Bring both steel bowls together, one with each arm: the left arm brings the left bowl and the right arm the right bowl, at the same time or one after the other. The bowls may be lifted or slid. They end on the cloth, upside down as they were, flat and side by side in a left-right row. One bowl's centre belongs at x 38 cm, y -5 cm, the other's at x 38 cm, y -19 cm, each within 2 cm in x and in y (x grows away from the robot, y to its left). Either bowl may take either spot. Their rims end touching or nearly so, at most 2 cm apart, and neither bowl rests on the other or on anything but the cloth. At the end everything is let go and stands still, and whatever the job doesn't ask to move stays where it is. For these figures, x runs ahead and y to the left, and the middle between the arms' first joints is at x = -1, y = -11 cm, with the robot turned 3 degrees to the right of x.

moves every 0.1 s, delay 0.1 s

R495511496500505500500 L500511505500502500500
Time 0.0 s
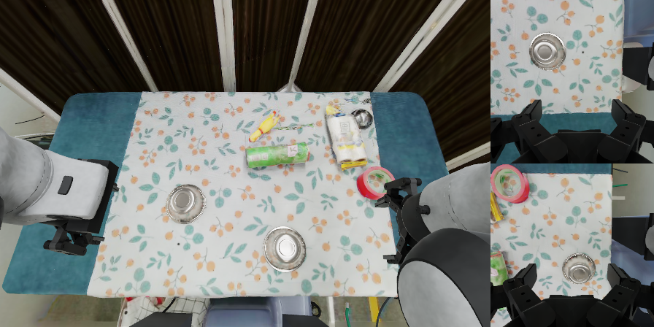C567 R562612263502600500494500400085e551526145 L433611271499600500492500400085e426526153

R490521493500510500500 L501521511500504500500
R486530490501512500500 L501531517500505500500
R485530490501513500500 L502532518500505500500
R488525491501512500500 L501526515500504500500
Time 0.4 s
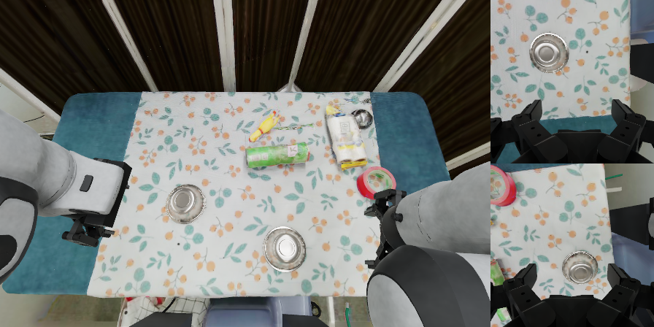C567 R557621259501600499479499402085e550526144 L434620275499600500487500401085e427523160

R487525492500512500500 L501526515500505500500
R487527491500513500500 L501528517500505500500
R487527491499511500500 L501528517500505500500
R487527492498511499500 L501528517500505500500
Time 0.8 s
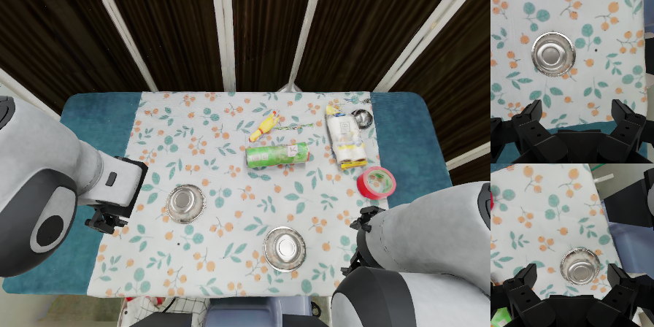C567 R552632255501600499461499408085e548526144 L435632281499600500480500402085e427520173

R486527492497513499500 L501527517500505499500
R486526493497511499500 L501528516500505500500
R487526493498511499500 L502529517500505500500
R487526493498513499500 L502528517500505500500
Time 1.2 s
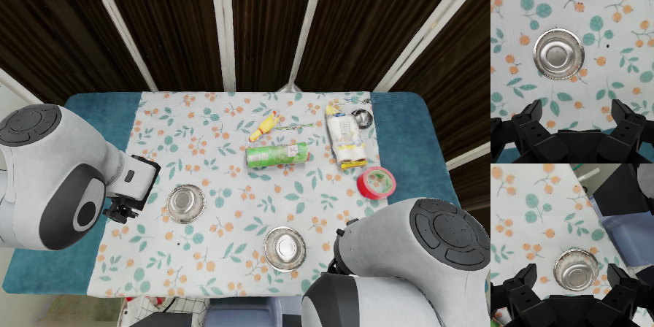C567 R546643251502600494445496416085e547524150 L435644288499600500472500404085e428518188

R487526492498511499500 L501527516500504499500
R488527493498511499500 L501529515500505499500
R489526494498512498500 L502528514500505499500
R490524494499510498500 L502526512500504500500
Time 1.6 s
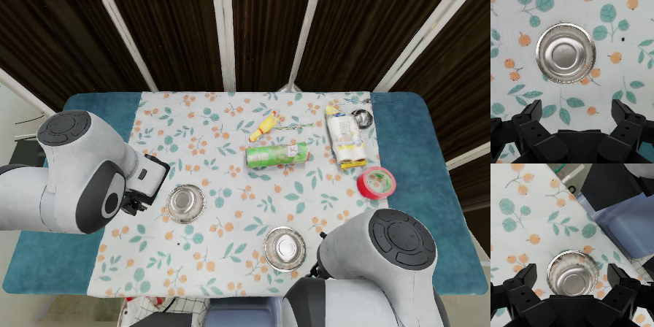C567 R541655247502599490429494429085e546522158 L436657294500600500465500406085e430520203

R494515497500506499500 L501516509
R496511498500505499500 L500512506500502500500
R496512498499506499500 L500511505500503500500
R495514498499505499500 L501515506
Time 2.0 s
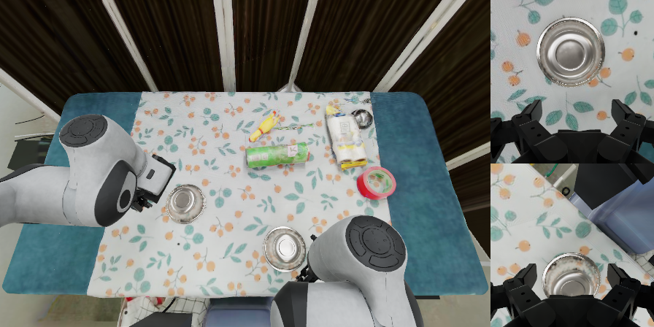C567 R539661246503599489423495436085e545520165 L436664297499600500461499408085e431522212

R497510499500504500500 L501512505500502499500
R498507500500503500500 L501508504
R498506499500503499500 L501506503
R498507499500503499500 L500507503500501500500
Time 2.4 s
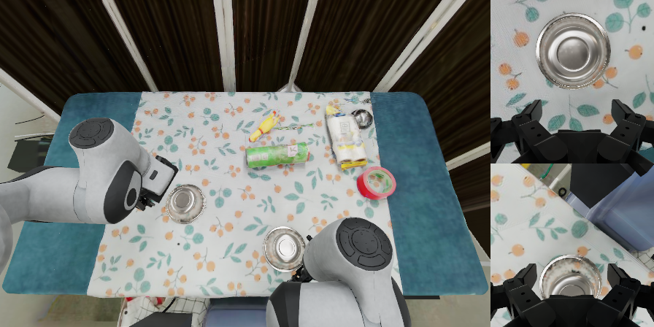C567 R538664245503599488420495440085e545519170 L436667298500600500459500409085e431524216

R498507499500503499500 L501508503
R498507499 L500508503500501500500
R498505500 L500505503
R499502501 L500501502
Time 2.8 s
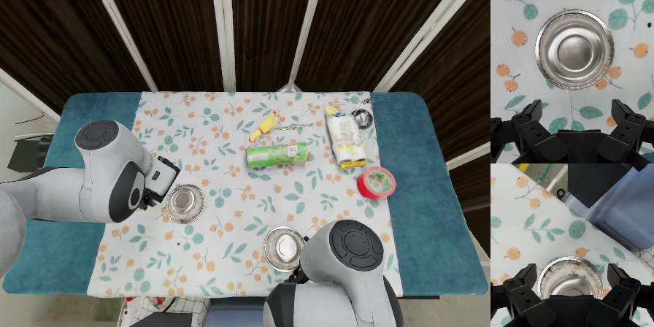C567 R537666245503599488418496442085e544519173 L436670299500600500458500409085e432525219

hold
hold
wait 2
R500512500 L501512499
R500524501 L501524499
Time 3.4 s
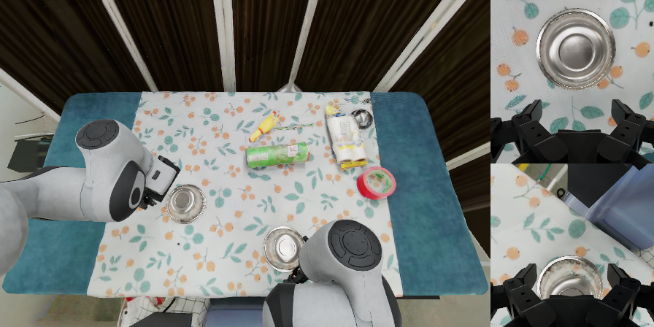C567 R537668245503599488418496442085e545519179 L436671299500600499458499409085e432526222

R499534502501501500500 L504534499
R499534504 L507533499
R494525509504500501500 L513518497
R491519514506500502500 L517508495
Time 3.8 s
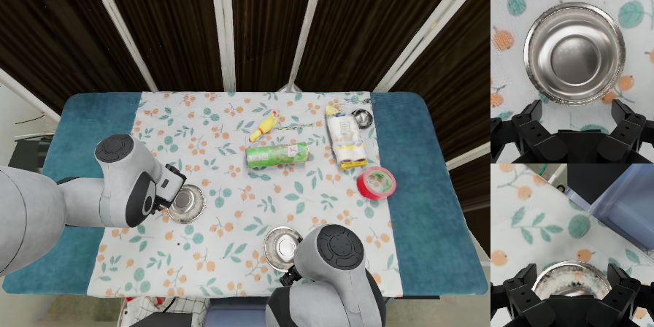C567 R536680246503599489418496443085e547520195 L438683298500600499458499409085e434530229

R490509516507500502500 L522501491
R492504514506500501500 L524501488
R489500519505500501500 L528500486
R484500522 L531500486
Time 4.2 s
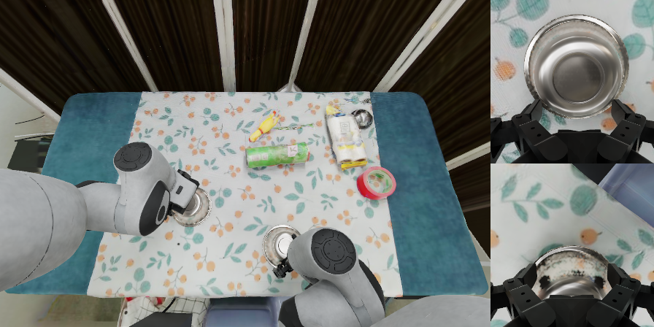C567 R532683253500600499418499443085e551523207 L447684294500600499458499409085e437530229

R486501520 L525500489
R488501520 L522500490
R488500519 L519500490
R487501518 L521500490
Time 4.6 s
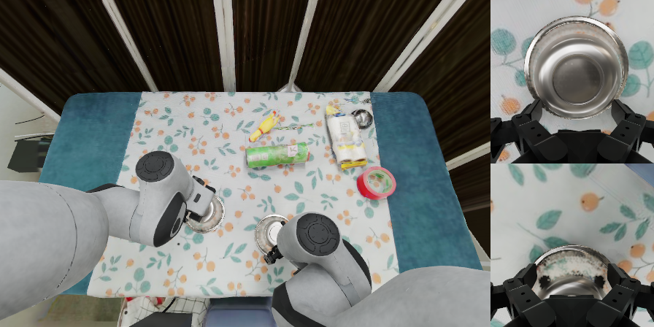C567 R525683262499600500418500443085e551525212 L459684289500600499458499409085e441529227

R490501515 L517500492
R493501511 L511500495
R495500509 L509500495
R496500507 L509500496
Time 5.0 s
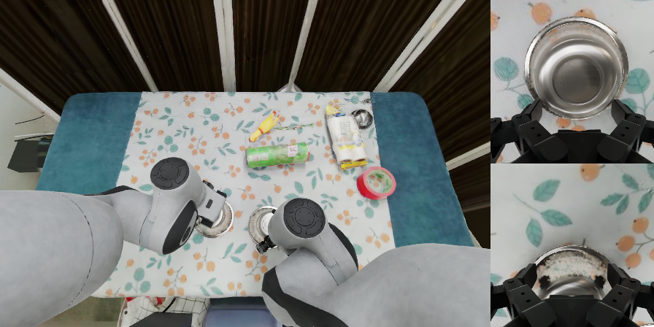C567 R521684268499600500418499443085e550527215 L465684286500600499458499409085e443529225

R496500506 L508500496
R496500506 L506500497
R497500506 L506500497
R497501506 L507501497
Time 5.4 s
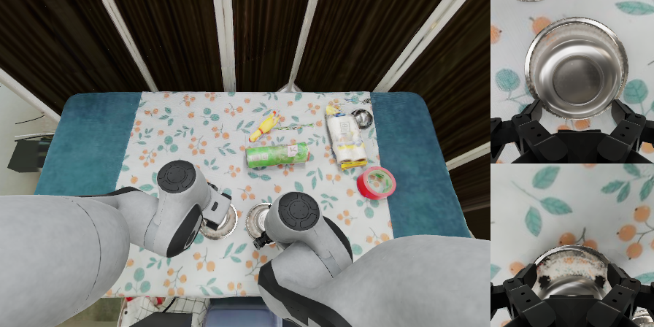C567 R520684270499600500418500443085e550527216 L468684285500600499458499409085e444529225

R497501504 L505501498
R499501502 L502501499
hold
hold
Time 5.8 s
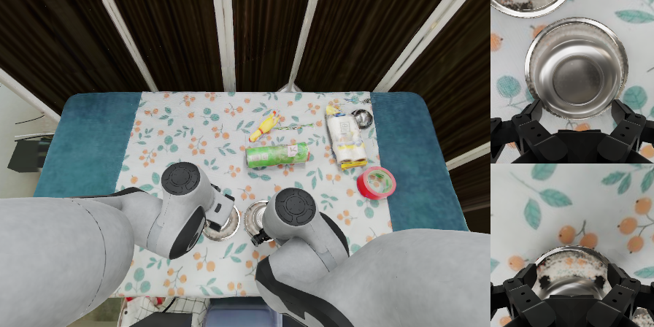C567 R519684271499600500418499443085e549528218 L470684284500600499458499409085e445529224

hold
hold
hold
hold
hold
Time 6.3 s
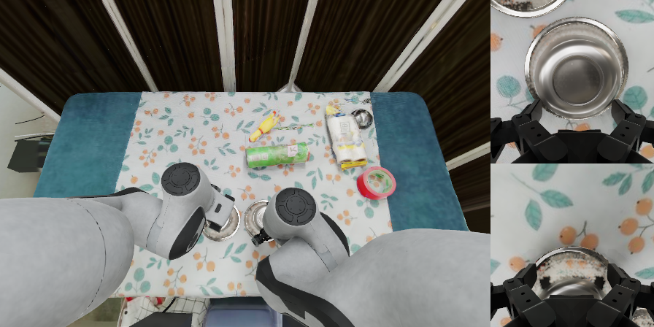C567 R519684271500600500418500443085e549527216 L470684284500600500458500409085e444528223

R501487498 L498488501
R503474496 L496475502
R505457493 L493457503
R505452490 L490449502
R504450490 L490448502
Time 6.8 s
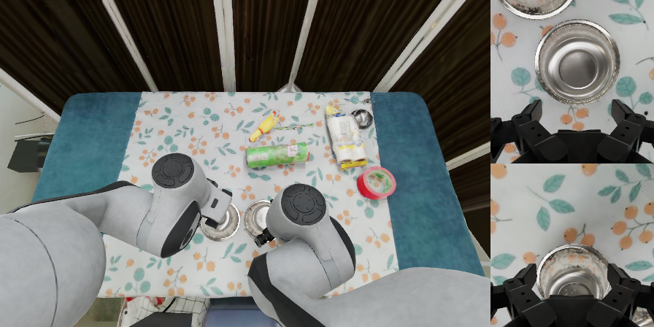C567 R520672270500600500418500443085e548522202 L468672285500600500458500409085e440524215

R504451490 L491450502
R504460492 L493459502
R504468494 L494467502
R502486497 L497484501
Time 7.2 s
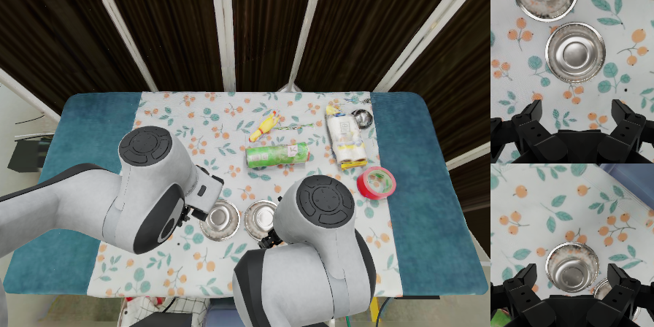C567 R522653267500600500418500443085e543519177 L465653286500600500458500409085e433519199

R500496499 L499494500
R499502499
hold
hold
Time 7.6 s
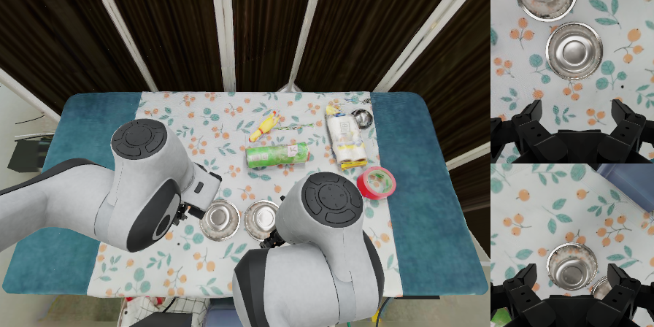C567 R522650266500600500418500443085e543519173 L464651286500600500458500409085e432519197

hold
hold
hold
hold
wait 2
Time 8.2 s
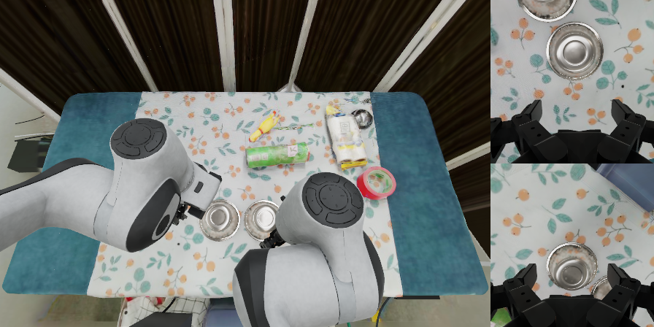C567 R522650266500600500418500443085e543519173 L464650287500600500458500409085e432519197

hold
hold
hold
hold
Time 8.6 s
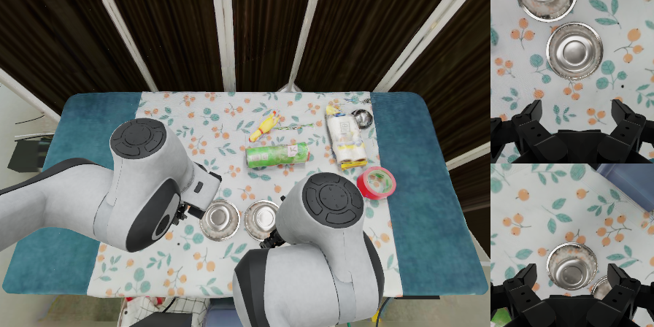C567 R522650266500600500418500443085e543519173 L464650286500600500458500409085e432519197

hold
hold
hold
hold
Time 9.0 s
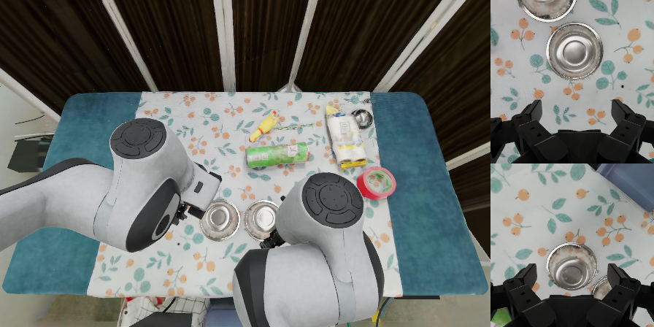C567 R522650266500600500418500443085e543519173 L464650286500600500458500409085e432519197

done
